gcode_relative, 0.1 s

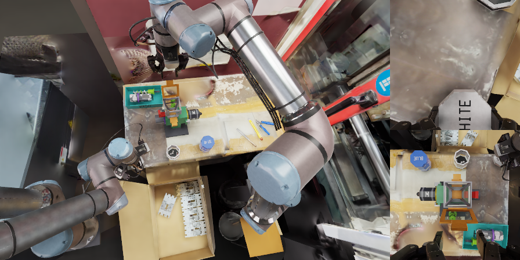R 506 -27 382, -1 0 -100, -2 100 0, 51. L 260 185 10, 0 1 -100, -94 -34 -1, 69. Camera 63 10 982, 32 -15 -94, -17 -98 10

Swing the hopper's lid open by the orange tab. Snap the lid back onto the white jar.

T1 G91 G1 X-1.0 Y-0.8 Z0.4 A0.0 B0.1 C-0.1 S54.2
T2 G91 G1 X0.0 Y0.0 Z0.0 A0.0 B0.0 C0.0 S28.3
